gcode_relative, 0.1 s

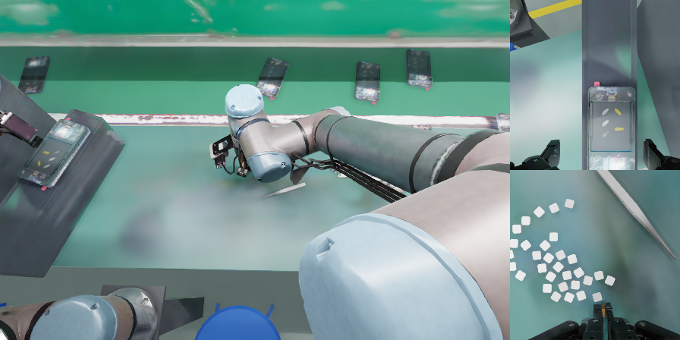R 413 17 14, -1 0 -100, -95 31 0, 5. L 359 495 263, 0 0 -100, 31 95 0, 88. Camera 71 -16 754, 41 2 -91, 2 -100 -1

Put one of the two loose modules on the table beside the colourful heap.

T1 G91 G1 X-2.3 Y-9.7 Z6.3 A0.0 B0.0 C0.0 S0.2
